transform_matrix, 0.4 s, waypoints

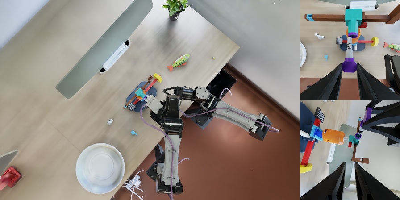R 274 -109 234, 85 52 -8, -3 20 98, 20. L 257 -3 254, 50 1 -86, 1 -100 -1, 31. Camera 240 50 1176, 7 -7 -100, -75 -66 0
right matrix: -0.523 -0.025 0.852 0.274 0.833 0.196 0.518 -0.109 -0.180 0.980 -0.082 0.234; gripper: 0.020
left matrix: 0.863 0.006 0.505 0.257 -0.001 -1.000 0.014 -0.003 0.505 -0.012 -0.863 0.254; gripper: 0.031

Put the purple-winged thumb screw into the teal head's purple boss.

right matrix: -0.524 -0.023 0.851 0.274 0.833 0.196 0.518 -0.109 -0.179 0.980 -0.084 0.234
left matrix: 0.856 -0.004 0.516 0.268 0.007 -1.000 -0.020 -0.009 0.516 0.020 -0.856 0.254; gripper: 0.000
